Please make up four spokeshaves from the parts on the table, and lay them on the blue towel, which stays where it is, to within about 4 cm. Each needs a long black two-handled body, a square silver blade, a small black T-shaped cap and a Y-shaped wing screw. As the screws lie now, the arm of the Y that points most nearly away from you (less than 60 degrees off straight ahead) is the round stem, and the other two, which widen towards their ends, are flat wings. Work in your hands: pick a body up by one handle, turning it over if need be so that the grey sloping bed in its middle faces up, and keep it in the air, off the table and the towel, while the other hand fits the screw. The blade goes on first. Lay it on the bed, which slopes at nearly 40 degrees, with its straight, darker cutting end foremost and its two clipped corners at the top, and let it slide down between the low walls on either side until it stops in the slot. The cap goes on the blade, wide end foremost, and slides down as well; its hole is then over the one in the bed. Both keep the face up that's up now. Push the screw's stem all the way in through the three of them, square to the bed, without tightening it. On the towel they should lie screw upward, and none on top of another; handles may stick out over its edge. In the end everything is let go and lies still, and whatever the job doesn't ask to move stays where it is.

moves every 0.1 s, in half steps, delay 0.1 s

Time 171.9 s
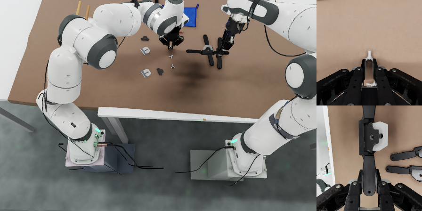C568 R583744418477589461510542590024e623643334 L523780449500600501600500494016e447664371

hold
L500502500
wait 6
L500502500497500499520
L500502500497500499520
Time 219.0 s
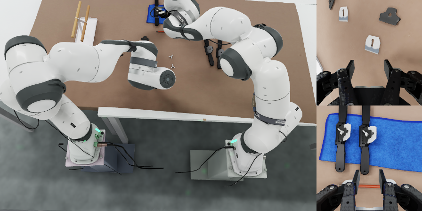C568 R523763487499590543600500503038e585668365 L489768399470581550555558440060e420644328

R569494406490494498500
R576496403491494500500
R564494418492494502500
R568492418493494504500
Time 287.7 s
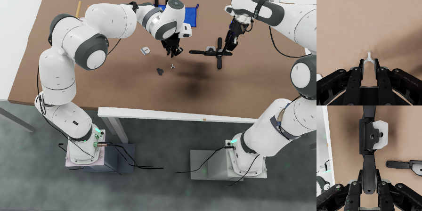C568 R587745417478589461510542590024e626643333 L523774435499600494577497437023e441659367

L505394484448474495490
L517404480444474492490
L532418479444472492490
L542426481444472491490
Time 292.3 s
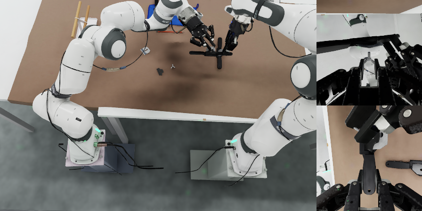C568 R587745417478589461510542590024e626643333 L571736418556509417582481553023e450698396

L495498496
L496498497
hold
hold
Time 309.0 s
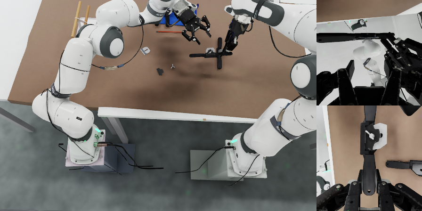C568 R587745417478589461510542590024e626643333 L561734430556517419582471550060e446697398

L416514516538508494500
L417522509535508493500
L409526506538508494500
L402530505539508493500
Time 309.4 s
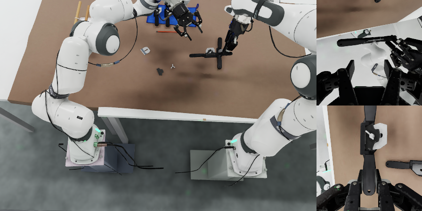C568 R587745417478589461510542590024e626643333 L551737435554529421582461542060e442692397

L413526502536506495500
L411528503538506496500
L410532503542506494500
L422528497538504494500
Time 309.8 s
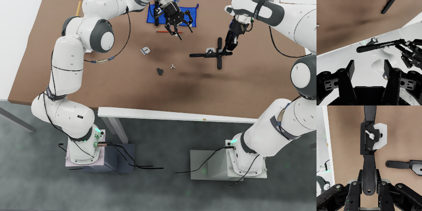C568 R587745418478589461510542590024e626643333 L541741438552539425582453532060e438686396

L416530498540504495500
L410534499545506495500
L419530496538506496500
L413530497538506496500
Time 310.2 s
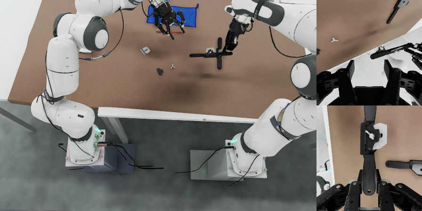C568 R587745418478589461510542590024e626643333 L532746442552551432581445521060e434678392

L407534498542506494500
L417530495537506497500
L410532495538506496500
L404534497543506496500
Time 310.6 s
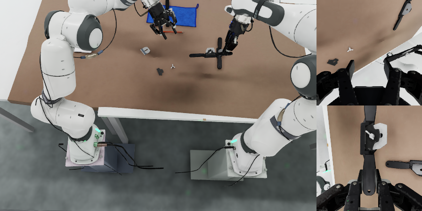C568 R587745418478589461510542590024e626643333 L521751446553562441579440508060e430670387

L416530494538506496500
L407532494538506496500
L402534494541506497500
L409532493538506499500
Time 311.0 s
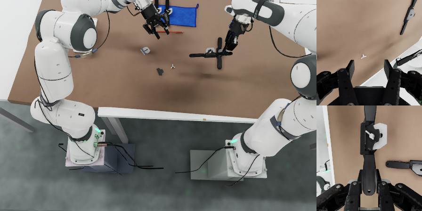C568 R587745418478589461510542590024e626643333 L511756450554569452577437495060e426664382

L402534492539506498500
L398534494539508498500
L400534493539506498500
L403530491535506498500
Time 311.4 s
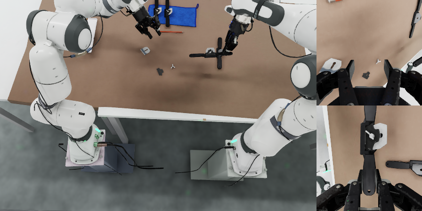C568 R587745418478589461510542590024e626643333 L502761453555575463575437483060e423660378

L413526488530504498500
L426520486526504498500
L438516484521502498500
L449510483519502497500
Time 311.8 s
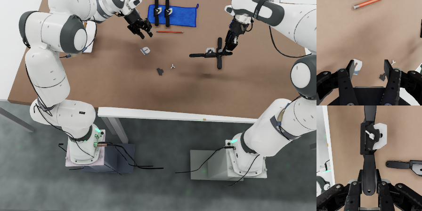C568 R587745418478589461510542590024e626643333 L490766456554579472574440472060e421657374

L461504482514500497500
L465502480512500496500
L469500480512500496500
L468500481512500496500
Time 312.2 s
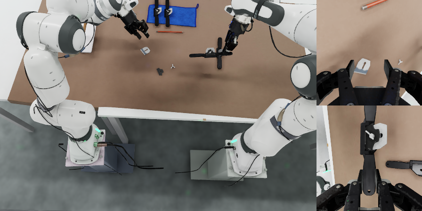C568 R587745417478589461510542590024e626643333 L487768457554581475574441468060e420656373

L469500482512498496500
L468500481509498495500
L469500480509498495500
L476496479507498496500
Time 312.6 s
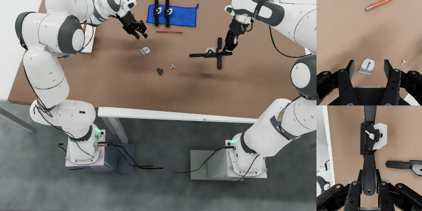C568 R587745417478589461510542590024e626643333 L485769457554581477574442466060e419656373

L480494479507498496500
L484492477505498497500
L485492476505498497500
L485492476505498497500
L485492476505498497500
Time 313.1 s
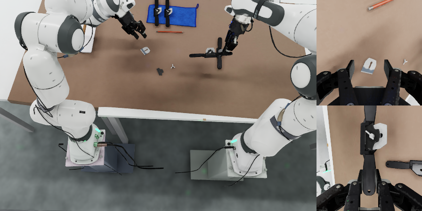C568 R587745417478589461510542590024e626643333 L484769458554581478574442465060e419655372

L485494474
L485500476
L490504480
L495508487
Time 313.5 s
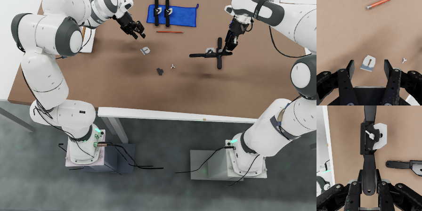C568 R587745417478589461510542590024e626643333 L482768456555581481573442464060e419654369

L500508496
L503506501
L505504504
L505502506
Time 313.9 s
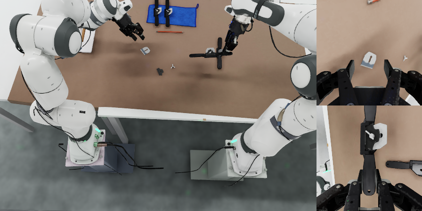C568 R587745417478589461510542590024e626643333 L481768454555581481574442465060e418653368

L505502506
L505502506
L505502506
L505502506
L505502506
L505502506
L505504504
L504504503
L503504501
hold
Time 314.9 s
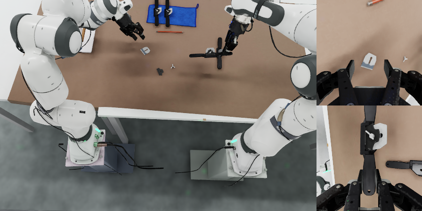C568 R587745417478589461510542590024e626643333 L482769455555581481573442465060e418653368

hold
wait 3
R496500502501502502490e499500498
R487502509504508503490e498500496
R472504519508516507490e495498489
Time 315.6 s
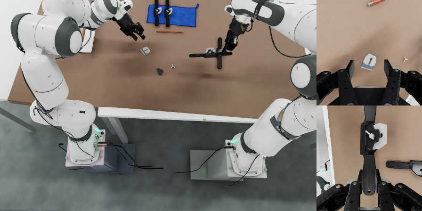C568 R587744418477589461510542590024e626643333 L482769455555581480573442465060e419654369

R457506531513526509490e494496483
R450508539518536509490e490496476
R450510543518546509490e485494470
R455510548518552509490e483494466
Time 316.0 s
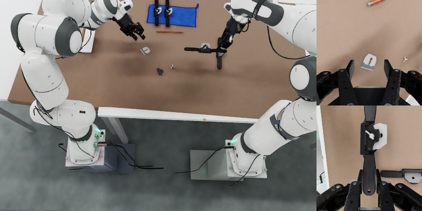C568 R578745424466590473519535592024e624643331 L482769455555581480573442465060e419654369

R466512547517556507490e479494464
R476512546516558505490e479496464
R487512540515556503490e479496464
R498510532513550503490e479496464
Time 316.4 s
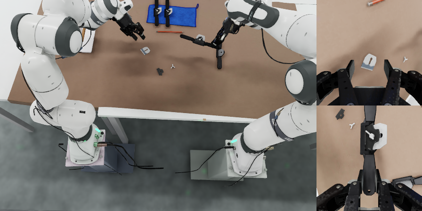C568 R572747433457590492542528587024e621642329 L482769455555581480573442465060e419654369

R506508521510542502490e483496466
R510504511507532501490e486498469
R510500502504522500490e493498472
R506496495502514499490
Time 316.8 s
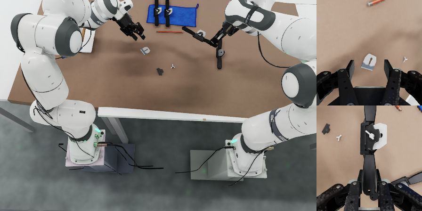C568 R573749437455590502554525580024e619642327 L482769455555581480573442465060e419654369

R504494494502510499490
R501492493500508500490
R502494495500508500490
R502494495499506498490
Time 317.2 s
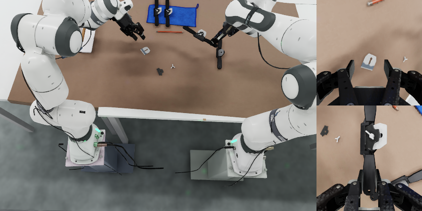C568 R573749437455589504556525579024e618642326 L482769455555581480573442465060e419654369

R502496495
hold
hold
hold
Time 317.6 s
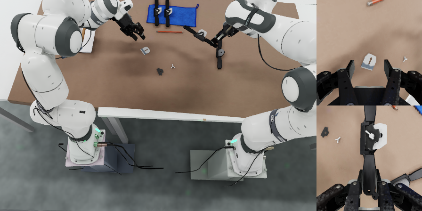C568 R573748436456590504558525578024e618642324 L482769455555581480573442465060e419654369

R502502504
hold
hold
hold
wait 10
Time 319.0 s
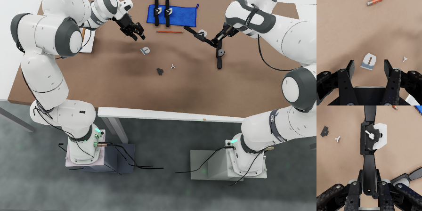C568 R573748436456590504558524578024e618642324 L482769455555581480573442465060e418654369

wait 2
R488504520502506499490
R476504537501512497490
R460508558503520496490
R445510573504524494490
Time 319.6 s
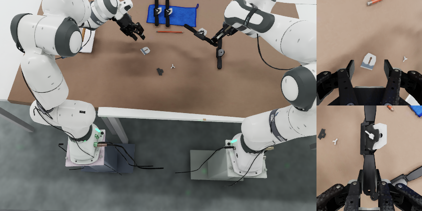C568 R572748440458590508562523575024e618642327 L482769455555581480573442465060e418653369

R440512576504526494490
R437512579504530494490
R438512581504532494490
R443510578504532494490
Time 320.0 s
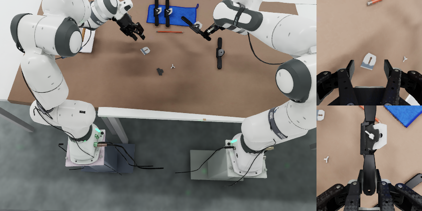C568 R565750450463592515572519566024e615643334 L482769455555581480573442465060e418653369

R442510579504534494490
R441510582504536494490
R443508574504532495490
R443508577504534495490
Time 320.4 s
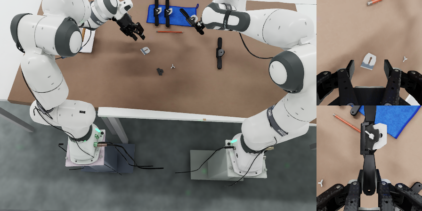C568 R558751461471593523584514552024e613646343 L482769455555581480573442465060e418653369

R442508579506534495490
R448506574506532495490
R446508579506532495490
R446508584505534493490
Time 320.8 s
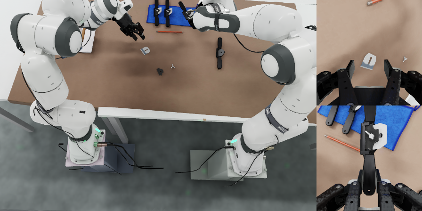C568 R550752471479593529592509537024e609650352 L482769455555581480573442465060e418653369

R450508582505532493490
R448514583504532494490
R448518583503532492490
R452520578503530492490
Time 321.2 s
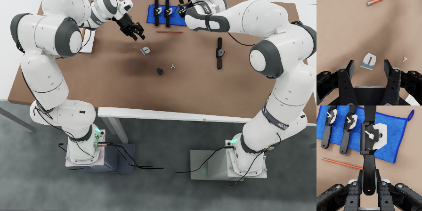C568 R543754482488593535598505521024e603656361 L482769455555581480573442465060e418653369

R458540571503528492490
R462558562503526492490
R473556548503520492490
R483560533503512492490
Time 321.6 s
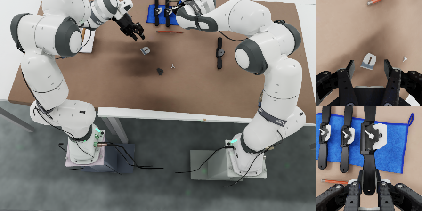C568 R537760491495593537600503506024e595665368 L482769455555581480573442465060e418653369

R491556522502506495490
R497548513
R499540512
R498524510
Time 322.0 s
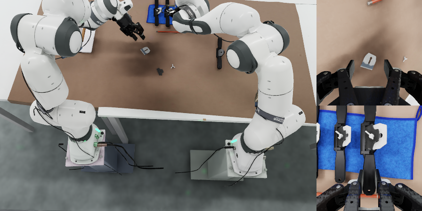C568 R536772494499593536600500502024e591671373 L482769455555581480573442465060e418653369

R497518508
R496514506
R496512506
R496514506
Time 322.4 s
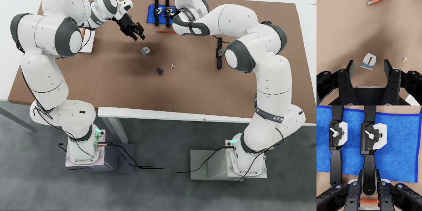C568 R536775494499593536600500502024e590673374 L482769455555581480573442465060e418653369

R496510506
R496510506
R496510506
R496510506
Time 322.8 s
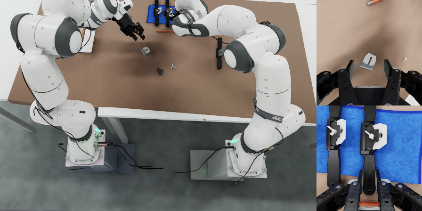C568 R536777494499593536600500502024e590674375 L482769455555581480573442465060e418653369

R497508504
R497508504
R497506504
R497506504
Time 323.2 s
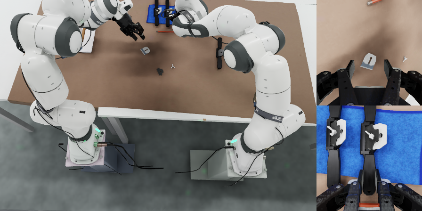C568 R536778494499593537600501502024e590674375 L482769455555581480573442465060e418653369

R497506504
R497506504
R499506503
R498506501
R500504500
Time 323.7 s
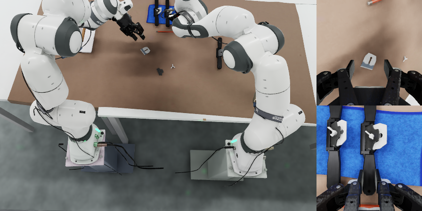C568 R535778495499593538600500502024e589674375 L482769455555581480573442465060e418653369

hold
hold
hold
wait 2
R499502498500500500514
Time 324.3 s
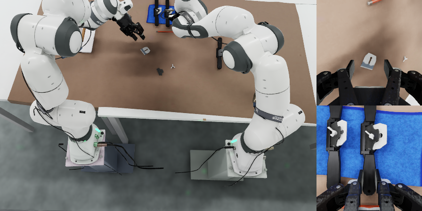C568 R535778495499592538600500502024e589675375 L482769455555581480573442465060e418653369

R499502498500500500514
R500502500500500500514
R500502500500500500508
R502496499
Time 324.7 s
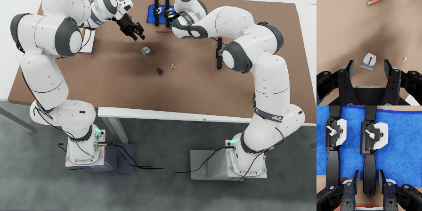C568 R535779495499592538600500502038e589675375 L482769455555581480573442465060e418653369

R502494499
R502494499
R502494499
R502494499
R502494499
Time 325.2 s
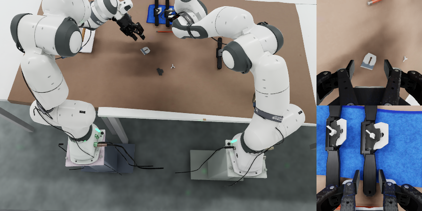C568 R535779495499592538600500502038e589675375 L482769455555581480573442465060e418653369

R502496499
R502476490
R502458481
R509428460
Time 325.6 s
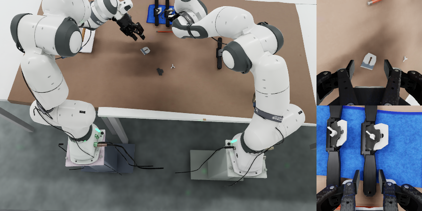C568 R535778495499592539600500502038e589674375 L482769455555581480573442465060e418653369

R519406436495502498500
R540414412490504498500
R555430396489504497500
R566448388488504499500
